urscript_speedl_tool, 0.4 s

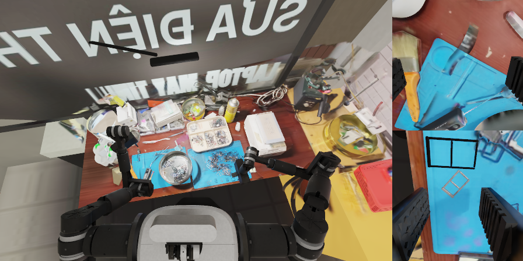R 256 1214 248, 0 100 0, -23 0 97, 40. L -455 1136 411, 4 100 2, 76 -4 65, 80. Camera 1249, -2 90 43, 100 2 0

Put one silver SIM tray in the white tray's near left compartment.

speedl(in_tool([0.004, -0.002, 0.013, 0.00, 0.01, 0.00]), a=5) # right
rq_move(130) # right
speedl(in_tool([0.000, 0.000, 0.000, 0.00, 0.00, 0.00]), a=5) # left
rq_move(0) # left
